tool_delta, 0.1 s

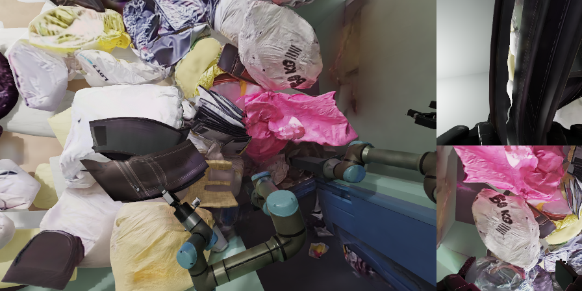R 779 650 106, -15 88 45, -95 0 -32, 88. L -154 918 -222, -67 26 70, 9 96 -27, 43. Camera 1496, 10 99 -4, 99 -10 0

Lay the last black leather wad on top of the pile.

L495495576512518504463
